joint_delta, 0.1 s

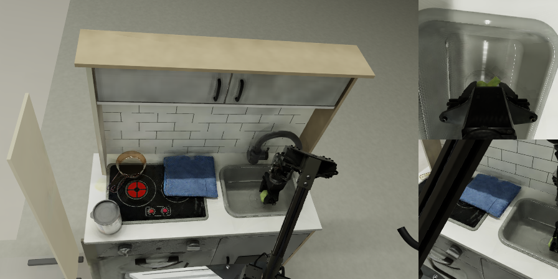R joints -24 42 14 1 34 60, 309 -132 -17, -1 1 -100, -100 -9 1, 36. Camera -198 252 887, 61 -20 -76, -12 -98 15

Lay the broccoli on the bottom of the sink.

R499516497498476498464
